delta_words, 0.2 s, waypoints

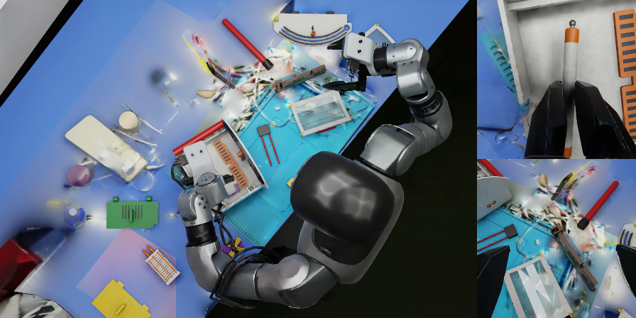R 196 1011 384, -79 60 11, 16 4 99, 82. L -77 1157 175, -12 92 36, 93 -2 36, 9. Camera 1206, 0 98 18, 100 0 0

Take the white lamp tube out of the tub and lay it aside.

R right 0 tipaway 0 L left 28 up 30 near 6 tipaway 3 ccw 6 tipright 1 close 9
